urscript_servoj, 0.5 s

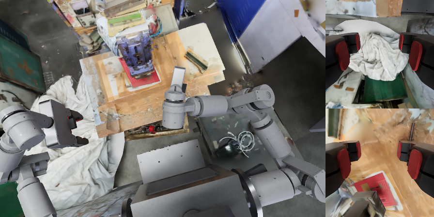R joints -165 -110 -151 -59 -115 -123 7, 513 -121 39, 34 -17 -92, -82 42 -38, 105. L joints -158 -63 136 -103 -76 127 24, 394 413 54, -3 2 -100, -100 0 3, 106. Camera 235 27 1001, 17 -4 -98, -25 -97 0
servoj([-2.8860, -1.9266, -2.6413, -1.0313, -2.0115, -2.1385, 0.1199]) # right
rq_move(2) # right
servoj([-2.7571, -1.0909, 2.3807, -1.7965, -1.3274, 2.2162, 0.4155]) # left
rq_move(0) # left

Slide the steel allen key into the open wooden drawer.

servoj([-2.8546, -1.9833, -2.6279, -1.1916, -1.8492, -2.1981, 0.3477]) # right
rq_move(0) # right
servoj([-2.7560, -1.0831, 2.3746, -1.7965, -1.3278, 2.2149, 0.4198]) # left
